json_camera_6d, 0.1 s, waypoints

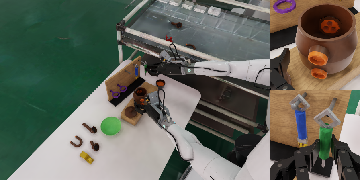R 70 -131 1089, -83 -7 56, 43 -72 55, 16. L 40 47 1009, -40 -41 82, 91 -31 28, 96. Camera 928, 0 -61 -79
{"right": {"position": [0.070, -0.131, 1.089], "rotation": [-0.368, -0.690, -0.623, 0.427, -0.721, 0.546], "gripper": 0.016}, "left": {"position": [0.040, 0.047, 1.009], "rotation": [-0.145, -0.858, -0.492, 0.907, -0.314, 0.281], "gripper": 0.096}}

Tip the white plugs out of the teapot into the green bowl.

{"right": {"position": [0.070, -0.131, 1.089], "rotation": [-0.371, -0.683, -0.630, 0.420, -0.728, 0.542], "gripper": 0.010}, "left": {"position": [0.036, 0.041, 1.020], "rotation": [-0.160, -0.847, -0.506, 0.911, -0.324, 0.253], "gripper": 0.097}}
